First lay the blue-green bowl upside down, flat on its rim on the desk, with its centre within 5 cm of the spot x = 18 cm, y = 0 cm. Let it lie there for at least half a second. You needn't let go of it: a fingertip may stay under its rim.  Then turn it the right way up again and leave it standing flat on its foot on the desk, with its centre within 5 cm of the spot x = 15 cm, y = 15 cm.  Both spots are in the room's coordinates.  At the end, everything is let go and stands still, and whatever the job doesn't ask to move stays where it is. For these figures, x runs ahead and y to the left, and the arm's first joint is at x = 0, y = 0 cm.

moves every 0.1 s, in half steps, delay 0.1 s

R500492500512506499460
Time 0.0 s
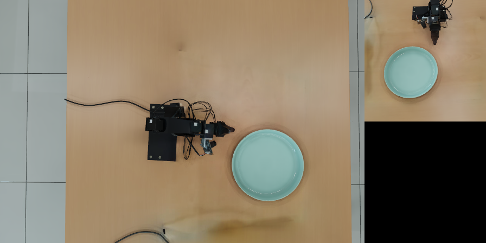C587 R526668247589545493545411491080

R500486500526512500460
R502486500558526494460
R500496500588540494460
R500500502592540496472
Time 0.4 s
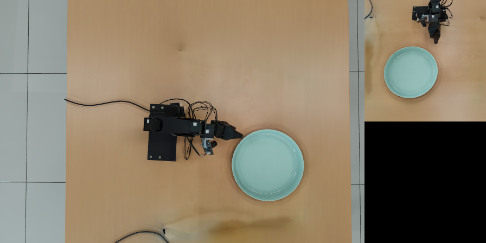C587 R526666247589545494538419455041

R500500502590540496482
R500500502590542498491
R500502504590542498500
R500500504588542498500
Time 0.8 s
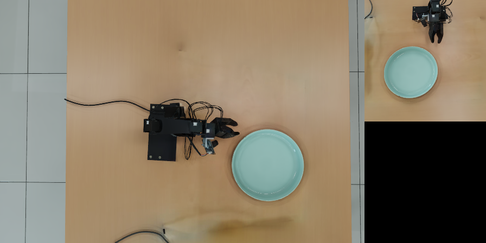C587 R526666247589545496510472405018

R500500502588546498500
R502500500588546498500
R500502500586548500500
R500502500588548498500
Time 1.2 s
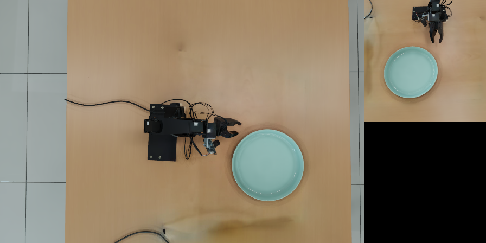C587 R526666248590544497477541412018

R500500500588550496500
R500502498586550498500
R500502498586550496500
R499506492551538509500
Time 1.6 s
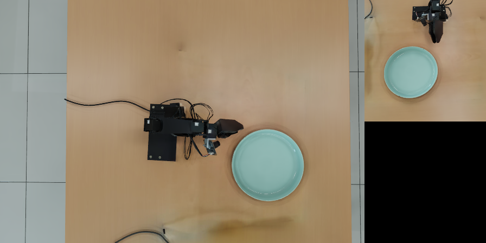C587 R526666248590543494457586472018

R499508484513522521500
R501508482508520526500
R499510482510522525500
R499510482512522525500
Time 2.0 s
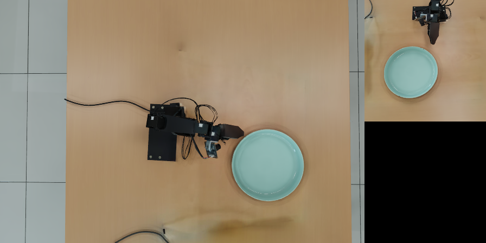C587 R526667245581557485442581495018

R497510482512522525500
R497508482512524525500
R497508482514524525500
R497508482511522521500
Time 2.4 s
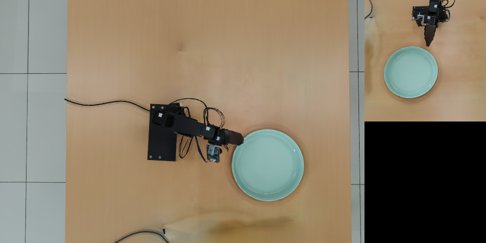C587 R526669241567572479429569511018

R495508484511518519500
R495506490509516515500
R497506490511516515500
R495508486511518519500
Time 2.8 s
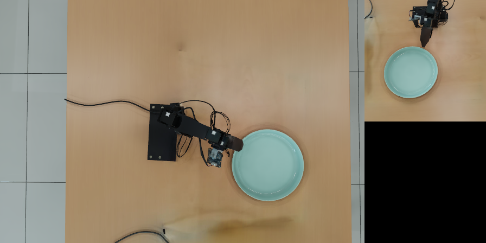C587 R525670238555580477423559524018

R495506488509516515500
R498504494506508508500
hold
hold
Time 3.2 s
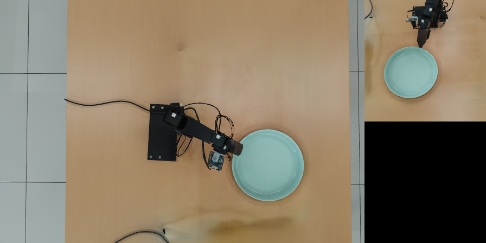C587 R525671236547585476421552532018

hold
R500518500502504502500
R502534498504504502500
R498538500504502506500
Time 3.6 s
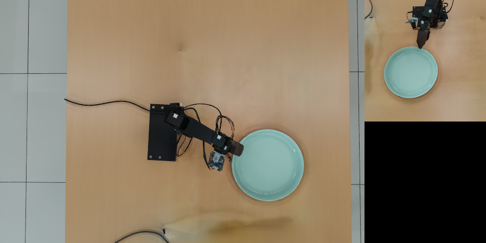C587 R525673236547585476422553533018

R500532500
R504530498
R504530500
R500518502502500504483
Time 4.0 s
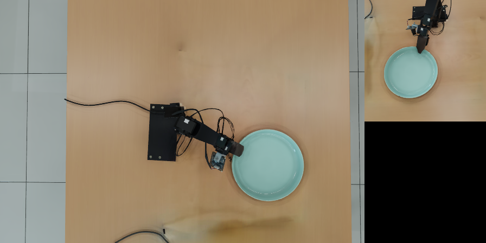C587 R527678235549583474424556533018

R490516507507500510483
R488512507507500510489
R496504502
R496504502
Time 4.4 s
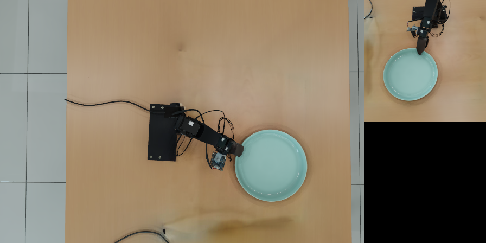C587 R527680235547585475423553535005

R496504502
R502486506500494498497
R508466507495492492497
R519452511491484479497
R529442512486478469497
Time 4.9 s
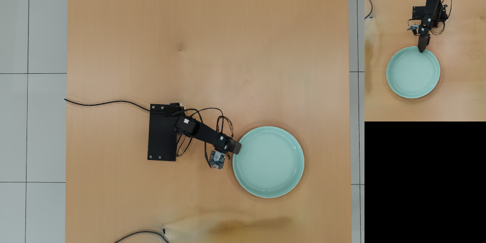C587 R525679237542588480419547535004

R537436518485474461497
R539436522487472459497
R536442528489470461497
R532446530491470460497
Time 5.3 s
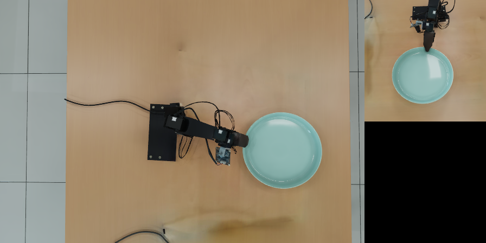C587 R530669242561577484424563516002

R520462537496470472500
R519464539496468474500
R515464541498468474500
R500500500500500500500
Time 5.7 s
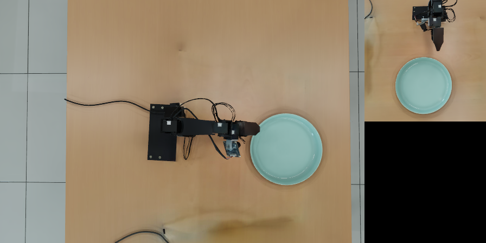C587 R535662249577564498436577499000

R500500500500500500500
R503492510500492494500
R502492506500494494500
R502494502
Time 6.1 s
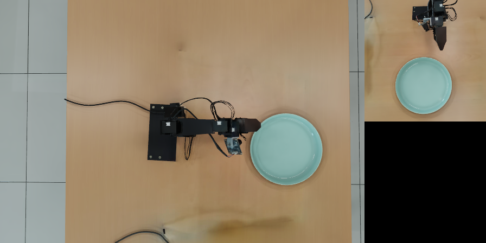C587 R535662251577563501437577497000

R502494502
R501504492500506506514
R503512482499512514507
R502518476499516520508
R502520476501518522500
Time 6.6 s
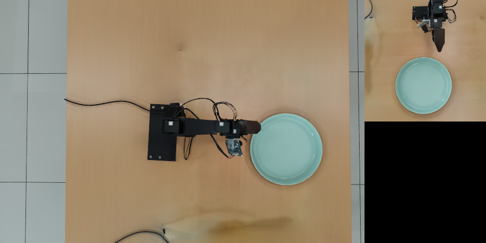C587 R535663249573568497432573500006

R501518478501516520506
R501514480501514518505
R501510484501510514500
R501504490500506506500
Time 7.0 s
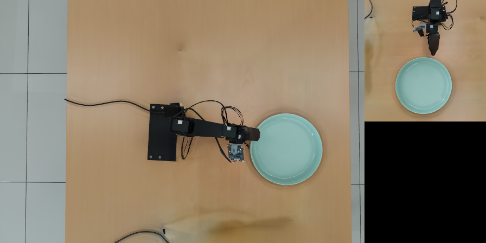C587 R535668245561579491422561509011

R501504490500506504506
R499508488501508508506
R499508488501508510500
R499508488501508510500
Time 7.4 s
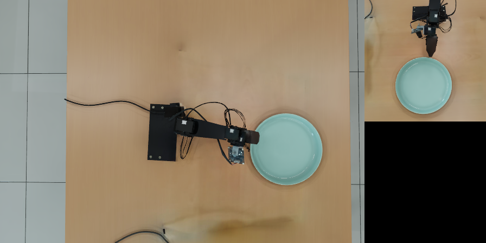C587 R535669243555583489418556513016

R501506490500506506500
R502500494
R502496496
R502498496
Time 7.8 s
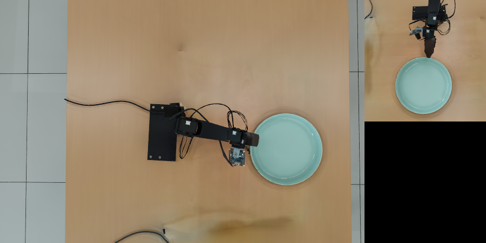C587 R535671242551585488416552516017

hold
R502496498
hold
hold
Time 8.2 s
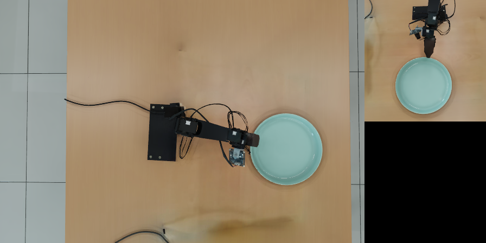C587 R535670241552585488417553516017

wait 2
R500518498500500504500
R500532496
R496526498500500506500
R498520500
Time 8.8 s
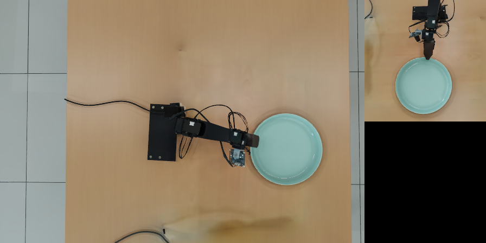C587 R535674241550586487416552516017

R502520500
R500522500
R500512500
R500510500
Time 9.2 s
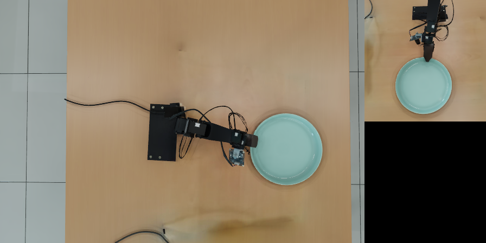C587 R535677241549586487415551516017

R502514500
R502516500
R502516502
R498516502
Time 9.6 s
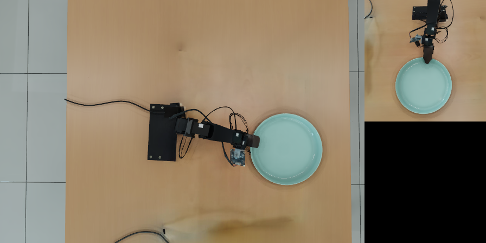C587 R537678240554583486418555515017

R492514503503500508483
R492514505503500510483
R492512503503500508489
hold
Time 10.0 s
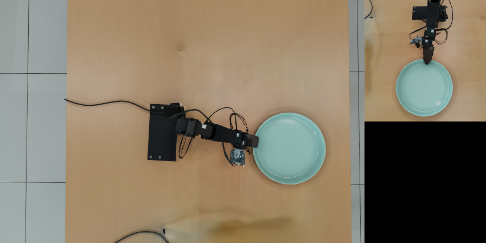C587 R537680240551585486416552516004

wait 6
R500494504500500498497
R502486506500498496497
R506476506499496490498
R508470505497496484498
